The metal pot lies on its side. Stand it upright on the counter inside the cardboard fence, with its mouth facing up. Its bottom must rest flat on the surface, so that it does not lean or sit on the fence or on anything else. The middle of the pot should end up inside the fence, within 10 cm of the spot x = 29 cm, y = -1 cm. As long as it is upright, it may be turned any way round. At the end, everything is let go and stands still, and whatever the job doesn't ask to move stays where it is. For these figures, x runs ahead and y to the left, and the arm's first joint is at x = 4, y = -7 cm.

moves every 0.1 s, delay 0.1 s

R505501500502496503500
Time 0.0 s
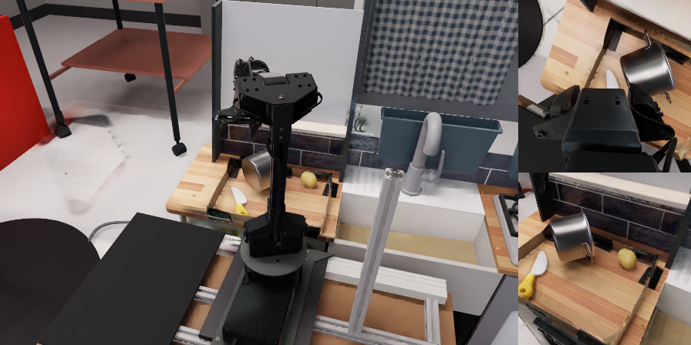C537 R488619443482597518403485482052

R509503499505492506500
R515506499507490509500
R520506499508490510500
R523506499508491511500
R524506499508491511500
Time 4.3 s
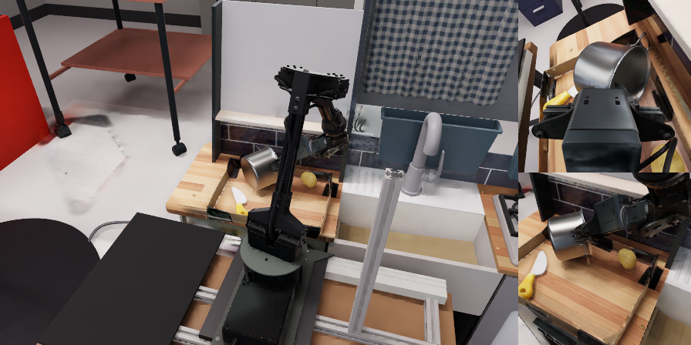C537 R508639444419555519457466416013

R496503498499499499495
R497502498499499499495
R497502499499499499495
R498494493498500494495
R500485486498500488495
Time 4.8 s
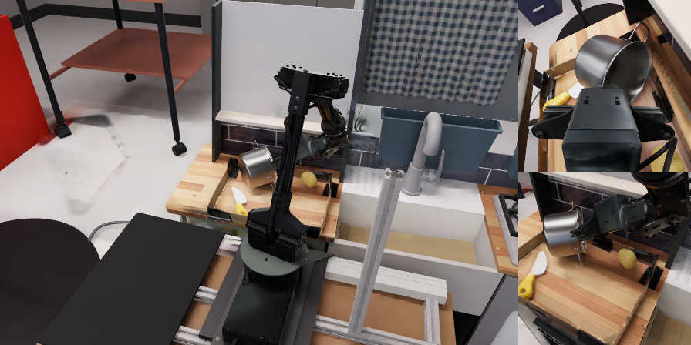C537 R508639444419556520457467416006

R501483486498499483495
R501483490499500482495
R498486492499499481495
R498489493499499481495
R497491495499499481495
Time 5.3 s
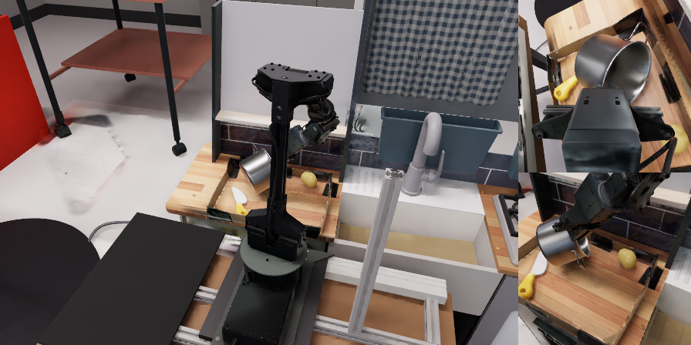C537 R508635437439578515448475418006

R497493495498499481495
R496494495498499481495
R496496495499499481495
R495498496498499481495
R496500496497499481495
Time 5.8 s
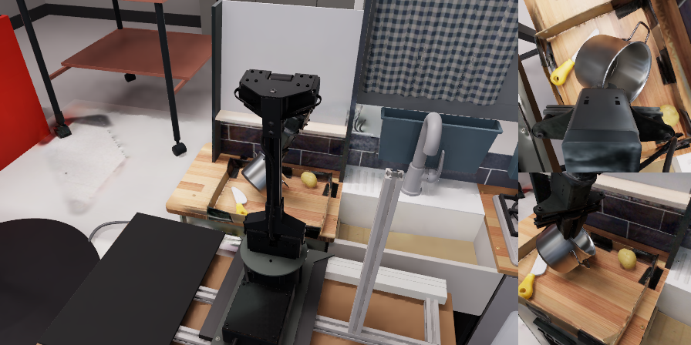C537 R507633435472595511441492419006

R496502496497498481495
R496505495497498481495
R497507496496499481495
R498509496495499481495
R499511495494499481495
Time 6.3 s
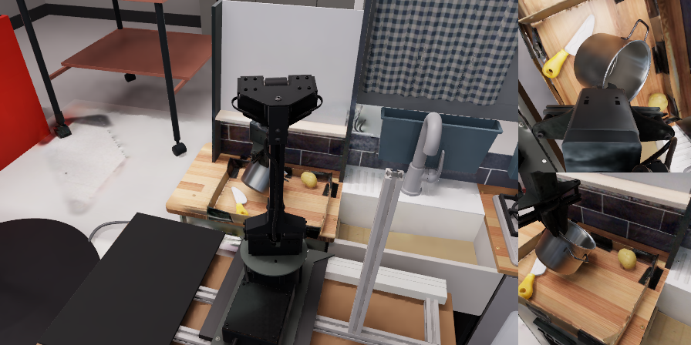C537 R503632435504599510443510418006

R499513495494500483495
R499513495494500487495
R500514495493500488495
R501516494492501487495
R501517494491502486495
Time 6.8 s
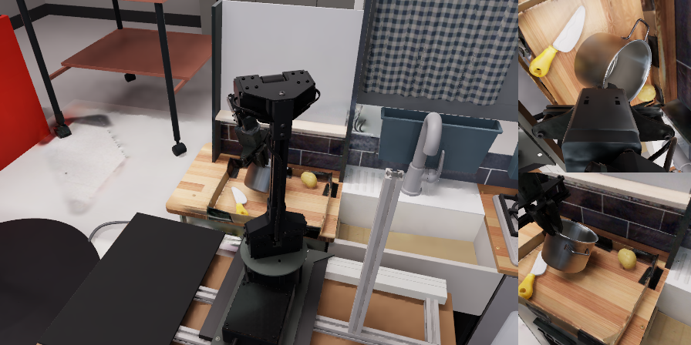C537 R502633436524596512447523419006

R502515493491502491495
R503513493492501496495
R505512493493502498495
R505511493493502498495
R505511493493502498495
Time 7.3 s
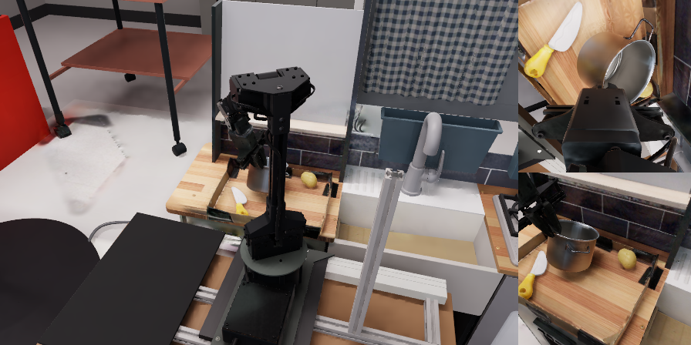C537 R501634436532594510448526419006

R505511493493502498495
R505511493493502498495
R505511493493502498495
R506511493493502498495
R505511493493502498495
R504503497500500498495
R503494501508499499495
R503499496511500496495
R503504490514501493495
R503506489514500492495
R501507490512499493495
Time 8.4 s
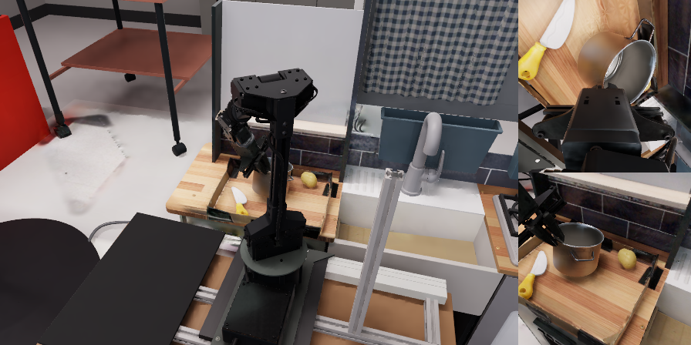C537 R503637433539589521449541424006

R500504493509499496495
R500503496507500497495
R501504496507500497495
R501505497507500496495
R500503498505500497495
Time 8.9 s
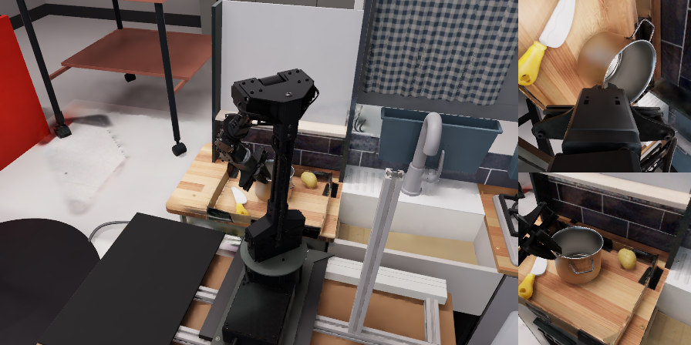C537 R504640430546582534453555431006

R499503499503499498495
R501504499503500498495
R501503500
hold
hold
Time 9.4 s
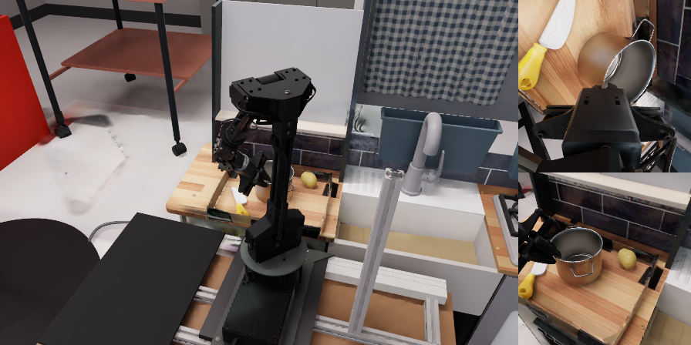C537 R503641430548579539455560434006

hold
R500500500501500500519
R501500500500500500519
R500500501500500500514
hold
hold
